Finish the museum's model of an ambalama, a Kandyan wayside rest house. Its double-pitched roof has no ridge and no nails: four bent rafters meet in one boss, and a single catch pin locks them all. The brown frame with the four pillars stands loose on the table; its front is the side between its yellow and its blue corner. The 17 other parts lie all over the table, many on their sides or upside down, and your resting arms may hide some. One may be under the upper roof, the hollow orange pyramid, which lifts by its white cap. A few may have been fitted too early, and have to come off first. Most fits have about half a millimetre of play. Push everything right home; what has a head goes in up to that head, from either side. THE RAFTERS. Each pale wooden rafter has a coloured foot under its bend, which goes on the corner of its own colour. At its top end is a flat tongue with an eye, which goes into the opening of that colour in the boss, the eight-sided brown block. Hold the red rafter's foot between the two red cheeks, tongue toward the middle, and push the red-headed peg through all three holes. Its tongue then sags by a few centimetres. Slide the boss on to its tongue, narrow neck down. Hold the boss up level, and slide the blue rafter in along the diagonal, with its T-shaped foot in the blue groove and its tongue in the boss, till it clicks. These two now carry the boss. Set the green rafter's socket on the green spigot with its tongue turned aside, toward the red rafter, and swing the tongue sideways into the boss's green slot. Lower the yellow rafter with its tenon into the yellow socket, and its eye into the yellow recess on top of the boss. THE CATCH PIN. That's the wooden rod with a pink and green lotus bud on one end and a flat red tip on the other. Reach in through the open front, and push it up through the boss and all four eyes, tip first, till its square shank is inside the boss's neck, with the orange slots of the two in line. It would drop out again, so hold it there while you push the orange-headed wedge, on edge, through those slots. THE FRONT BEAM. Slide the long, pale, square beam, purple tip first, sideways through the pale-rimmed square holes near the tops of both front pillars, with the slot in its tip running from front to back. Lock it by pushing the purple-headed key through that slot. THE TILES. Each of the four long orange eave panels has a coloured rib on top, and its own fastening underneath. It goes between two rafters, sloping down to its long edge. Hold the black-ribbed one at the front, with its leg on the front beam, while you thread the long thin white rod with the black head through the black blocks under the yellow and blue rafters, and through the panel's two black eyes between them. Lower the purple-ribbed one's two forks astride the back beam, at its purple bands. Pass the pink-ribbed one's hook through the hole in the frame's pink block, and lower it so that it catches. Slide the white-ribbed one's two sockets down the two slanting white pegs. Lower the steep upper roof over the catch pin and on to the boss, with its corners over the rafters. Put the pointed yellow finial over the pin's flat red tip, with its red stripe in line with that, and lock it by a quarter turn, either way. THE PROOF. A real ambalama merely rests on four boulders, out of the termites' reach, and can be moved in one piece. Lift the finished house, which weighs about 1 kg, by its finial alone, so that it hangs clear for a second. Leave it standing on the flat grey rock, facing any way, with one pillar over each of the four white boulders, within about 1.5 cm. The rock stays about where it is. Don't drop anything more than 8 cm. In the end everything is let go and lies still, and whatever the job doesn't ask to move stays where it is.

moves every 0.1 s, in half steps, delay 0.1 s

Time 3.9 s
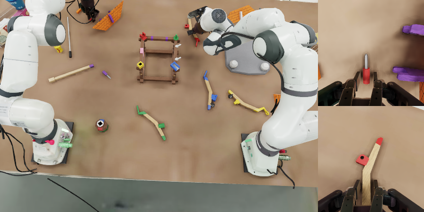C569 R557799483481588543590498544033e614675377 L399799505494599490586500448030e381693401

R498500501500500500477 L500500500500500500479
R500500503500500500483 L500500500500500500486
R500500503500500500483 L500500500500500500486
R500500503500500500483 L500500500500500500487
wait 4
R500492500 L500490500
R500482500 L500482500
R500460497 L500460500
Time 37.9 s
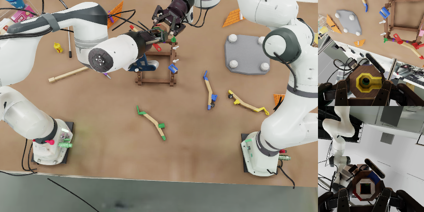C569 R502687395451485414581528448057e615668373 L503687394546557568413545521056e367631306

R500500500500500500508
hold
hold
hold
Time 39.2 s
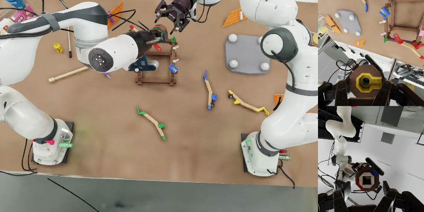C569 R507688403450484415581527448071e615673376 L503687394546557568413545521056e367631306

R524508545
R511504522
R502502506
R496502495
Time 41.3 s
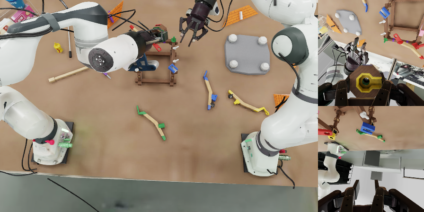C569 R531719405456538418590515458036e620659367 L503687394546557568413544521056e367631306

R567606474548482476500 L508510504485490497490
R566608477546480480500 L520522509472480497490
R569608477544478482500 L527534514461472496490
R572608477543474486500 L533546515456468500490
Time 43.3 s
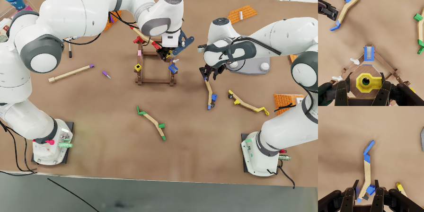C569 R574782393507596474597499524036e619638336 L515746406502600498428500431056e409648356

L501502504
L501502504
L501502504
L501502504
L501502504
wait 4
R502528490
R504556483500500503500
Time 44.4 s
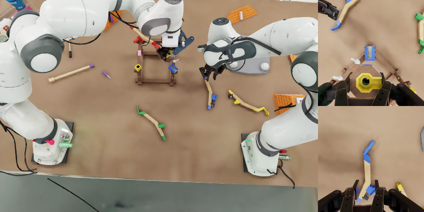C569 R574782393507596474597499524036e619638336 L515746406502600498428501431056e409649356

R504562483
R504554489
R504546489
R502542490
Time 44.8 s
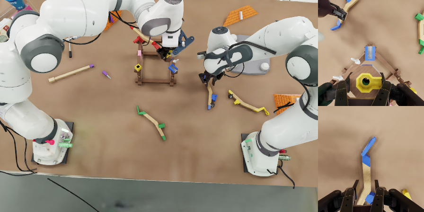C569 R575794390506596474597500524036e618641343 L515746406502600498428501431056e409649357

R503530495
R503508500501500502464
R500500500501500502464
R500500500501500502467
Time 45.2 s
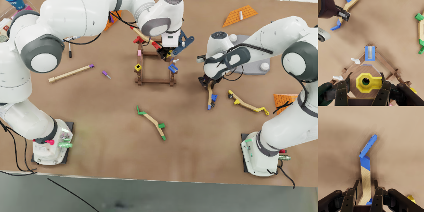C569 R575799389506596474597501524028e617643346 L515746406502600498428501431056e409649357

R502498499501500502477
R502498499501500502483
R502498499500500500483
R502500499500500500483
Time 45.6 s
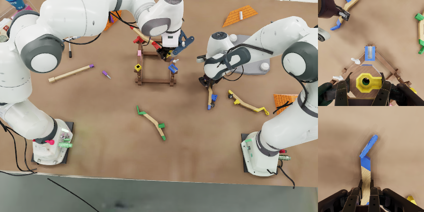C569 R575799389506597475597501524017e617643346 L515746406502600498428501431056e409649357

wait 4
R500490500
R500480500
R500458497
R499446496
R502436496
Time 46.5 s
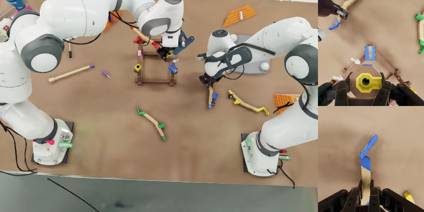C569 R575794389506597475597500524017e618641342 L515746406502600498428501431056e409649357

R502434496
R502460496
R499488496
R499508496
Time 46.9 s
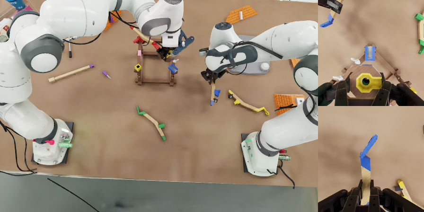C569 R575783389506597475597500524017e620637333 L515746406502600498428501431056e409649357

R500504500
hold
hold
R499478496499498506490 L498502501
R500460490497494513490 L497502503
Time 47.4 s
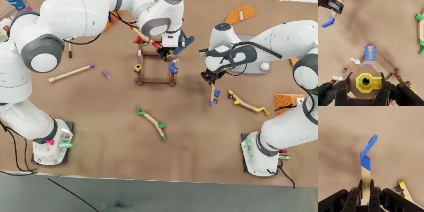C569 R575784389506597475597501524017e619637334 L515746406502600498428501431056e409649357

R499420477495488525490 L494504505
R498396466494482534490 L492506506
R491384461493478542490 L489512509
R489388458492476543490 L489514512
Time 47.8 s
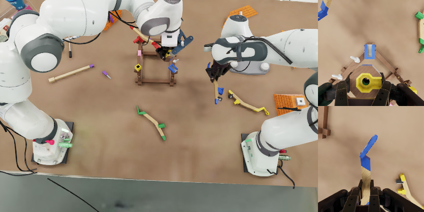C569 R574770386492596472593517532017e623633319 L514747407502600498428500430056e409649357

R483402460490474547490 L490512510
R478408461491474549490 L494508508
R470420463491474549490 L497504503
R466430465491474549490
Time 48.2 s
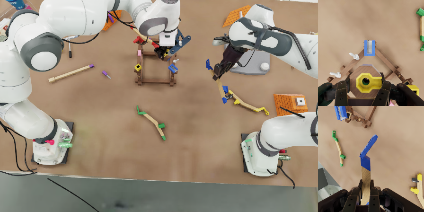C569 R570746376465585461571551549017e628632302 L512749409502600498428500430056e408649358

R462446472491474549490
R461456478491472549490
R456474484491472549490
R453484490490474547490
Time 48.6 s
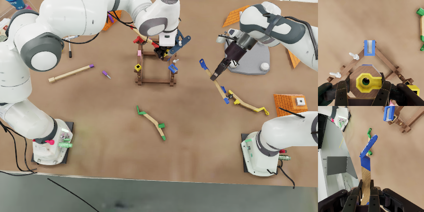C569 R562735370447566447536574556017e629632306 L512749409502600498428500431056e408649358

R453502497490474547490
R454510501491472549490
R456528510491472549490
R457540514490474547490
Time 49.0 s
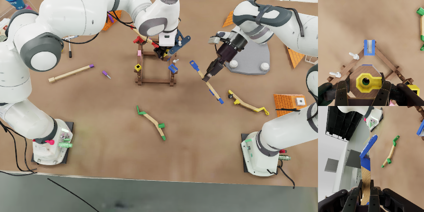C569 R553736368440541432496584554017e626635326 L512749409502600498428501431056e408649358

R457548523490478542490
R457548530494480536490
R463534533496486524490
R467520532497492513490
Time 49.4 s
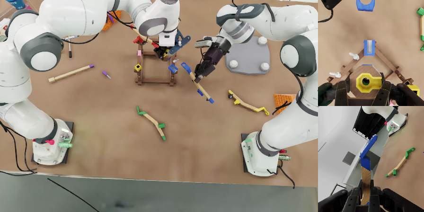C569 R544746373443520421464581546017e619646352 L512749409502600498428501431056e408649357

R478506523499496506490
R483502517
R492500509
R497500505
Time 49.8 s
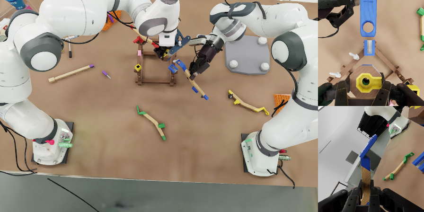C569 R540748377444517419459580545017e617652359 L512749409502600498428501431056e408649357

R500498500
hold
L500498497
L501496494
L501496494
hold
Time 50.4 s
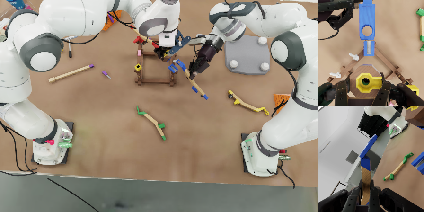C569 R540748377444517419459580545017e617652359 L512749409502600498428501431056e408648357

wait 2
L500502500
L500502500501500502490
L497500505
L493498511
L493498511
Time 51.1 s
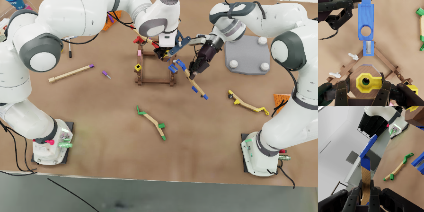C569 R540748377444517419459580544017e617652359 L512749409502600499428501431056e408648357

L492496509
L491496508
L491496508
L491494508499500498490
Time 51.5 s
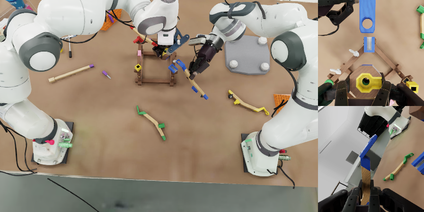C569 R540748377444517419459580544017e617652359 L510748411502600499428501431056e407648357

L492492506
L492492506497500497490
L494494505
L494494505496502495490
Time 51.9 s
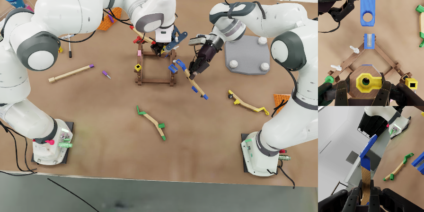C569 R540748377444517419459580544017e617652359 L509747412503600498428501430056e406647357

L494492505
L492492506497500497490
L494492505497500497490
L495494504
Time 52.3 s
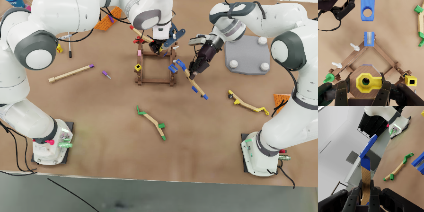C569 R540748377444517419459580544017e617652359 L507745414505600496428501430056e404646357

L492492506496500495490
L494492505496500495490
L495492507
L494492505497502497490
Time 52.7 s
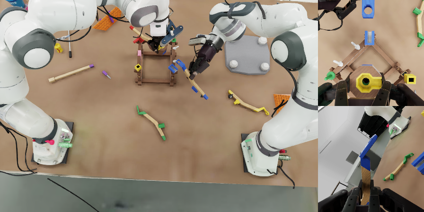C569 R540748377444517419459580544017e617652359 L506744415508600494428501430056e402646358

L495492504495502497490
L492492506495500497490
L494492505495500497490
L495490504496502495490
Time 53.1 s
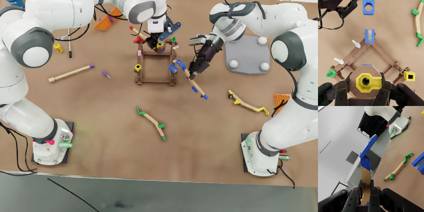C569 R540748377444517419459580544017e617652359 L505742417510599491428501430056e401645358

L494490505496502495490
L492492506495500497490
L493494504495500497490
L495492504496500495490
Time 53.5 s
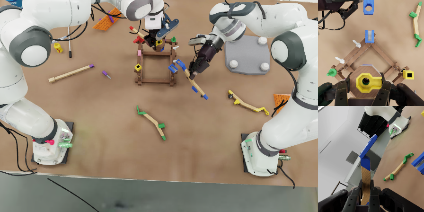C569 R540748377444517419459580544017e617652359 L504741418513598488428501430056e400645358

L494490505496500495490
L494490505496502495490
L494494505495502497490
L494492505495500497490
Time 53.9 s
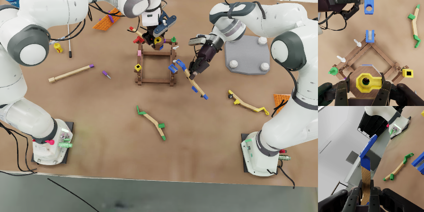C569 R540748377444517419459580544017e617652359 L502739419516598485428501431056e398644359

L497490505493500495490
L497490505495502494490
L497494503
hold
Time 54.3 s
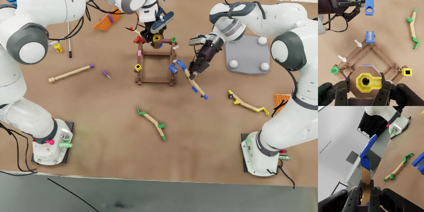C569 R540748377444517419459580544017e617652359 L501737420519596482428501431056e397644359

hold
hold
hold
R482500520
R465500539501498502490 L499500498
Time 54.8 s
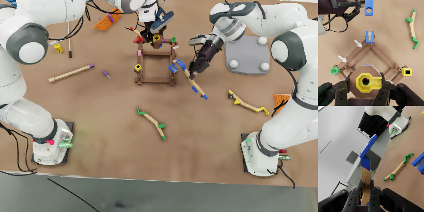C569 R539748378444517419459580545017e617653360 L501737420519596481428501431056e397644359

R455500550
R457500546
R478500526
R481498524
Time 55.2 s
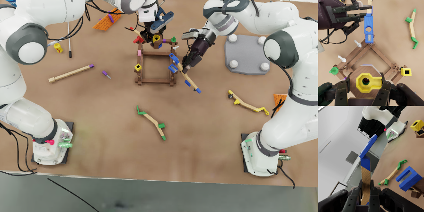C569 R531748386444517419458579545017e614659365 L501737420519596481428501431056e397644359

R479498525
R474498532
R486500517
R490500513
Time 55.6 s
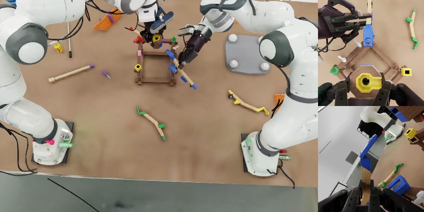C569 R527748391444517419458579545017e613662368 L501737420519596481428501431056e397644359

R489498512
R486498514
R489500512
R490500513
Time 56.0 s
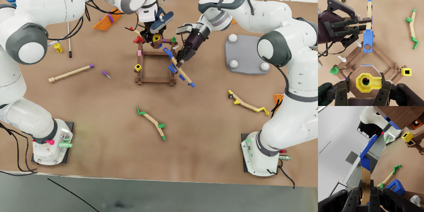C569 R525748394444517419458579545017e612665369 L501737420519596482428501431056e397644359

R492500512
R490500510
R492500506
R495498504
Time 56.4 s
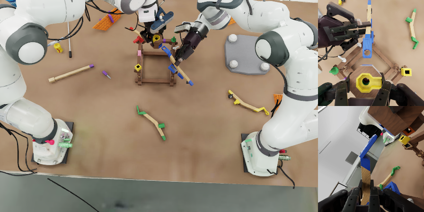C569 R523748396444517419458579545017e611667371 L501737420519596482428501431056e397644359

hold
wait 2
R498500501498498501490
R498502501497498503490
R495502507
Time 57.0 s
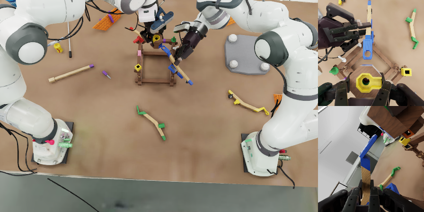C569 R522748396445516418458579544017e611667371 L501737420519596482428501431056e397644359

R492500509
R492496509
R492498509
R490502510
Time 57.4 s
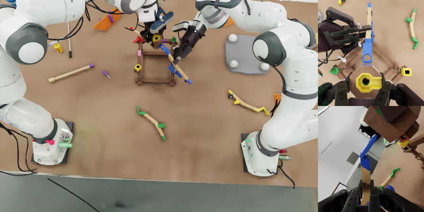C569 R521748398445515418457579543017e610670373 L501737420519596481428501431056e397644359

R492502509
R491500508
R492498509
R490498510
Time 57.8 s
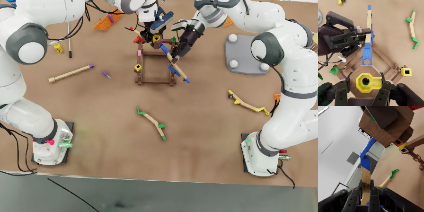C569 R519748400445515418457579543017e610672374 L501737420519596481428501431056e397644359

R490500510
R489500509
R491500508
R491500508
